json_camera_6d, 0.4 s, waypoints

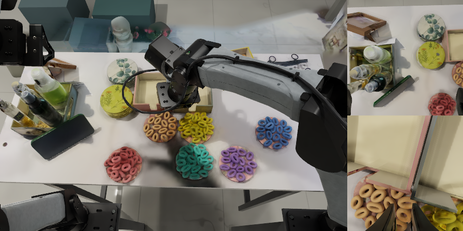R -4 -31 688, -19 30 94, 96 -15 24, 17. L -282 -119 457, 4 -7 100, 100 3 -4, 98. Camera 679, -2 -43 -90
{"right": {"position": [-0.004, -0.031, 0.688], "rotation": [-0.209, -0.943, 0.257, 0.959, -0.147, 0.241], "gripper": 0.017}, "left": {"position": [-0.282, -0.119, 0.457], "rotation": [0.025, -0.997, -0.066, 0.999, 0.028, -0.042], "gripper": 0.098}}

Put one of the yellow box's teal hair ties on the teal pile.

{"right": {"position": [0.108, -0.147, 0.720], "rotation": [-0.337, -0.925, 0.177, 0.920, -0.284, 0.270], "gripper": 0.016}, "left": {"position": [-0.282, -0.119, 0.457], "rotation": [0.025, -0.997, -0.067, 0.999, 0.028, -0.042], "gripper": 0.098}}
